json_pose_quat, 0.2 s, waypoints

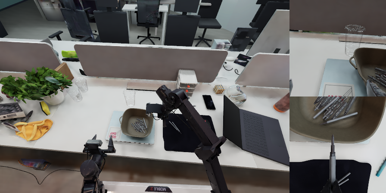R 377 -1 202, 18 25 -95, 98 -1 18, 5. L 251 309 165, 100 0 -4, 0 -100 7, 86. Camera -43 72 859, 66 2 -75, 4 -100 1
{"right": {"position": [0.377, -0.001, 0.202], "rotation": [0.024, -0.694, -0.704, -0.151], "gripper": 0.005}, "left": {"position": [0.251, 0.309, 0.165], "rotation": [0.025, 0.721, 0.026, 0.692], "gripper": 0.086}}

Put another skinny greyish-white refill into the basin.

{"right": {"position": [0.375, 0.068, 0.177], "rotation": [0.026, -0.727, -0.662, -0.183], "gripper": 0.000}}
